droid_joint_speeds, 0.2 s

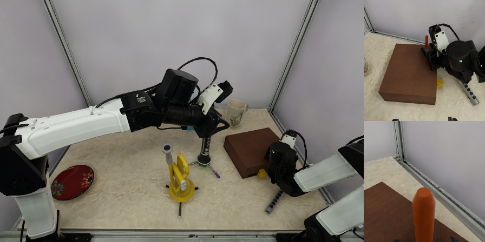R joints 21 86 13 55 54 14, 325 -418 106, 82 -54 -19, -55 -83 1, 40. L joints -65 106 108 -27 4 2, 223 -109 332, 32 -85 -42, -94 -35 0, 35. Camera -170 7 659, 77 0 -64, 0 -100 0

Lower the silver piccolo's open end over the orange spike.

[0.02, -0.07, -0.03, -0.05, 0.02, 0.01, 0.58, 0.00, 0.00, 0.00, 0.00, 0.00, 0.00, 0.62]
